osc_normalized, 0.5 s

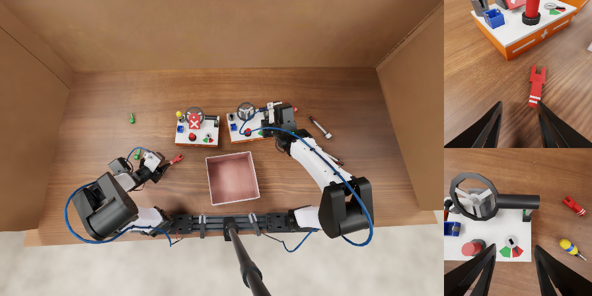R 389 -171 121, 60 8 -79, 14 -99 1, 50. L 256 278 27, 61 -53 -59, -66 -75 0, 43. Camera 31 33 899, 31 -1 -95, -2 -100 0

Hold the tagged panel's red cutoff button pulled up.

[0.000, 0.000, 0.000, 0.000, 0.000, 0.000, -0.05, 0.002, 0.004, -0.004, 0.000, 0.003, 0.008, 0.07]
